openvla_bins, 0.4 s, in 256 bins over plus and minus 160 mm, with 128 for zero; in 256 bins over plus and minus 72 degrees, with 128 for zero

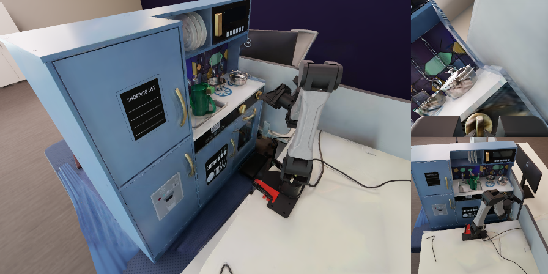R 255 -180 912, -55 -59 59, 64 16 75, 8. Camera 599, -6 -76 -65

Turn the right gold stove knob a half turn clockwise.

127 128 127 118 122 146 0
